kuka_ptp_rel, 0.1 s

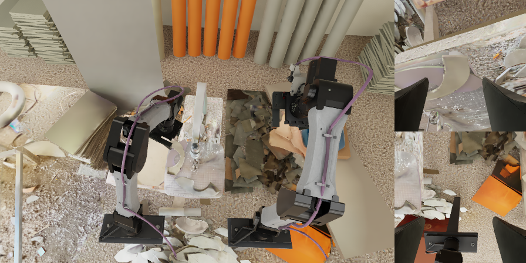R joints -11 86 109 -88 -6 -10, 274 -271 814, 43 2 -90, 0 -100 -2, 87. L joints -17 114 81 -56 -10 -84, 347 116 546, 6 16 -99, 92 -40 -1, 69. Camera -123 7 1436, 50 0 -86, 3 -100 1

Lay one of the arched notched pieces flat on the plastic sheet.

L: PTP_REL {A1 0.00, A2 0.09, A3 -0.12, A4 0.23, A5 0.06, A6 0.11}
L: GRIP(70.1)
